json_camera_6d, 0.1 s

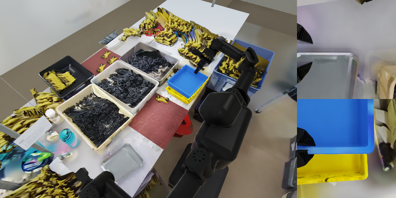R 428 -238 1397, -20 52 83, 66 -55 51, 3. L -265 487 932, 2 23 97, 71 -69 15, 32. Camera 1132, 0 -57 -82
{"right": {"position": [0.428, -0.238, 1.397], "rotation": [-0.722, -0.651, 0.235, 0.662, -0.551, 0.507], "gripper": 0.003}, "left": {"position": [-0.265, 0.487, 0.932], "rotation": [-0.705, -0.687, 0.178, 0.709, -0.688, 0.154], "gripper": 0.032}}

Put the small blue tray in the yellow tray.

{"right": {"position": [0.446, -0.261, 1.415], "rotation": [-0.744, -0.618, 0.256, 0.645, -0.561, 0.519], "gripper": 0.000}, "left": {"position": [-0.264, 0.487, 0.932], "rotation": [-0.705, -0.687, 0.178, 0.709, -0.688, 0.154], "gripper": 0.032}}
